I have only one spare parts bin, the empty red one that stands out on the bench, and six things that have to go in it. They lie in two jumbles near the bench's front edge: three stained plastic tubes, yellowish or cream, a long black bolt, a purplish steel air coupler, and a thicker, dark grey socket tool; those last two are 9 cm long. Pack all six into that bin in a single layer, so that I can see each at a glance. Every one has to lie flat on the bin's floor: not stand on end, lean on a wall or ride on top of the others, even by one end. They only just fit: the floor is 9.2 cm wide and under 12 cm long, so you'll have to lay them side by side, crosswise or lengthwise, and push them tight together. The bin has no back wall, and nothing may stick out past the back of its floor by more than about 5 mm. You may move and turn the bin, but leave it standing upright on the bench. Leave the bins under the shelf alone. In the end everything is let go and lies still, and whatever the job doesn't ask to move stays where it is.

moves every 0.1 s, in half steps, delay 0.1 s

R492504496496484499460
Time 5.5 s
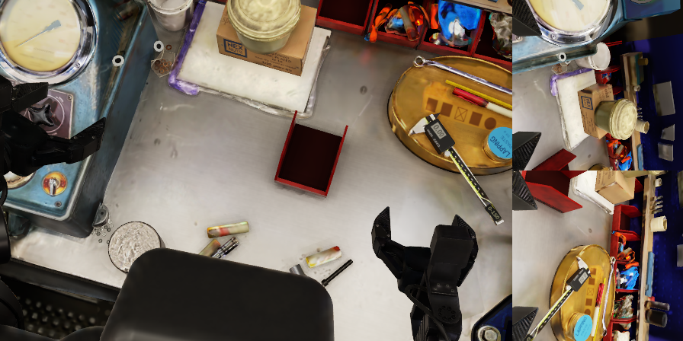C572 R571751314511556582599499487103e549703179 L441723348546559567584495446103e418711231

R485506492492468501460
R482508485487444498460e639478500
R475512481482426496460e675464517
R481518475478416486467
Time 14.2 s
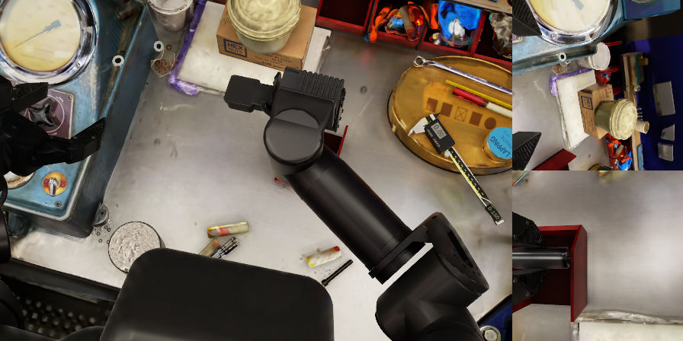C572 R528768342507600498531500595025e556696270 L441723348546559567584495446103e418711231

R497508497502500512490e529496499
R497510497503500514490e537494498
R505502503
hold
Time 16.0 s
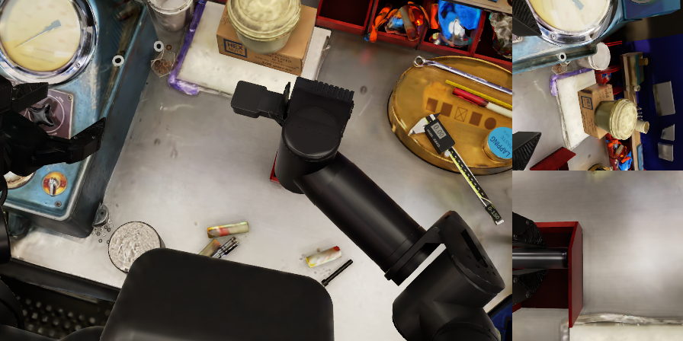C572 R527777342500600501531499595025e559696269 L441723348546559567584495446103e418711231

R495550485
R495528491
R496512493e501498504
R497502499e506494504
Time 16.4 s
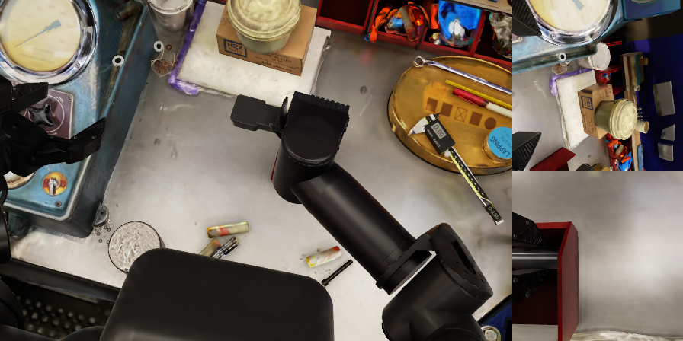C572 R525783339499600499532501595025e557697268 L441723348546559567584495446103e418711231

R503498503
hold
hold
hold
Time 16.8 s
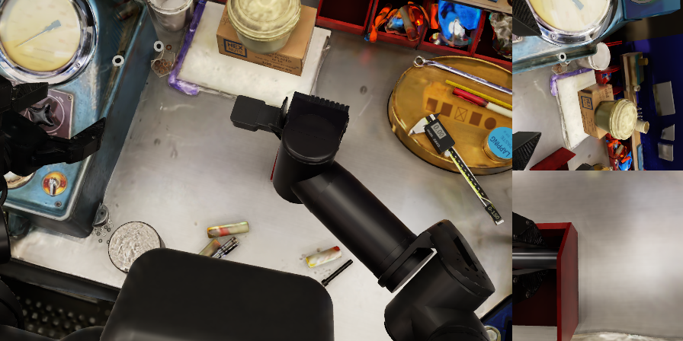C572 R526783340500600500531500595025e558697269 L441723348546559567584495446103e418711231

hold
R499500498500498500514
R500500500500498500506
R499476496
R496452495499498498500
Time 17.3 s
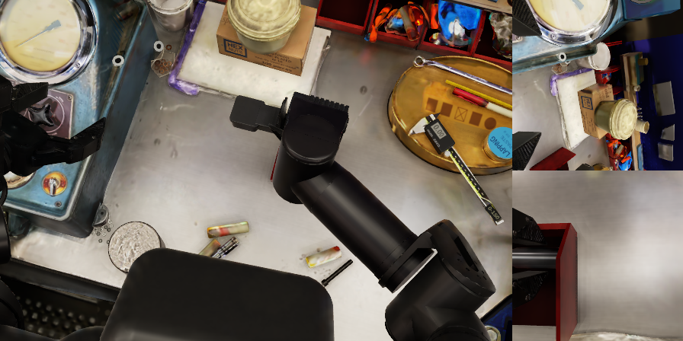C572 R526782339500600499531501595031e559696269 L441723348546559567584495446103e418711231

R473442475501478496500
R449444449500458494500
R426468417499440490500e533482510
R413484405502430487500e518480517
